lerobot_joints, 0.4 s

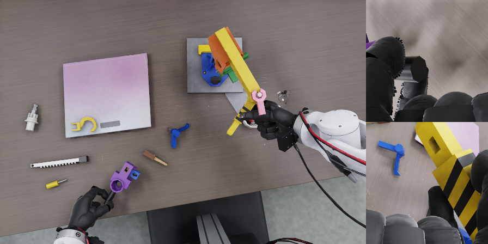R joints -8 -22 -20 -113 113 25 -16, 407 -106 220, 48 88 -1, -2 2 100, 31, tips 8 -121 197, 11 -167 193, -3 -123 118, 10 -123 107, 23 -120 99. L joints 37 -1 34 -116 -40 -4 28, 251 285 59, 25 -87 -42, 51 48 -71, 13, tips -15 129 193, -17 151 191, -27 122 116, -12 121 111, 6 120 104. Camera 347 50 1167, 8 -1 -100, -16 -99 0
{"right_j1.pos": -8.0, "right_j2.pos": -21.6, "right_j3.pos": -20.0, "right_j4.pos": -113.4, "right_j5.pos": 112.7, "right_j6.pos": 25.0, "right_j7.pos": -15.6, "right_grip.pos": 33, "right_thumb_x.pos": 7.9, "right_thumb_y.pos": -120.9, "right_thumb_z.pos": 196.5, "right_index_x.pos": 11.3, "right_index_y.pos": -166.5, "right_index_z.pos": 192.9, "right_middle_x.pos": -2.5, "right_middle_y.pos": -122.6, "right_middle_z.pos": 118.2, "right_ring_x.pos": 10.1, "right_ring_y.pos": -123.0, "right_ring_z.pos": 107.3, "right_little_x.pos": 23.4, "right_little_y.pos": -120.4, "right_little_z.pos": 99.0, "left_j1.pos": 36.7, "left_j2.pos": -0.5, "left_j3.pos": 33.6, "left_j4.pos": -115.6, "left_j5.pos": -40.2, "left_j6.pos": -4.4, "left_j7.pos": 27.9, "left_grip.pos": 15, "left_thumb_x.pos": -15.1, "left_thumb_y.pos": 128.8, "left_thumb_z.pos": 193.1, "left_index_x.pos": -17.2, "left_index_y.pos": 151.3, "left_index_z.pos": 191.2, "left_middle_x.pos": -27.4, "left_middle_y.pos": 122.3, "left_middle_z.pos": 116.5, "left_ring_x.pos": -11.8, "left_ring_y.pos": 120.6, "left_ring_z.pos": 111.4, "left_little_x.pos": 6.1, "left_little_y.pos": 119.5, "left_little_z.pos": 103.6}

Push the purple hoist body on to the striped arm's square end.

{"right_j1.pos": -7.9, "right_j2.pos": -21.6, "right_j3.pos": -19.7, "right_j4.pos": -113.5, "right_j5.pos": 112.8, "right_j6.pos": 24.9, "right_j7.pos": -15.7, "right_grip.pos": 32, "right_thumb_x.pos": 7.9, "right_thumb_y.pos": -120.8, "right_thumb_z.pos": 196.5, "right_index_x.pos": 11.3, "right_index_y.pos": -166.5, "right_index_z.pos": 192.9, "right_middle_x.pos": -2.5, "right_middle_y.pos": -122.6, "right_middle_z.pos": 118.2, "right_ring_x.pos": 10.1, "right_ring_y.pos": -123.0, "right_ring_z.pos": 107.3, "right_little_x.pos": 23.5, "right_little_y.pos": -120.3, "right_little_z.pos": 99.1, "left_j1.pos": 36.7, "left_j2.pos": -0.5, "left_j3.pos": 33.6, "left_j4.pos": -115.6, "left_j5.pos": -40.2, "left_j6.pos": -4.4, "left_j7.pos": 27.9, "left_grip.pos": 0, "left_thumb_x.pos": -15.2, "left_thumb_y.pos": 128.8, "left_thumb_z.pos": 193.1, "left_index_x.pos": -17.2, "left_index_y.pos": 151.4, "left_index_z.pos": 191.3, "left_middle_x.pos": -27.5, "left_middle_y.pos": 122.3, "left_middle_z.pos": 116.4, "left_ring_x.pos": -11.8, "left_ring_y.pos": 120.6, "left_ring_z.pos": 111.4, "left_little_x.pos": 6.1, "left_little_y.pos": 119.5, "left_little_z.pos": 103.6}
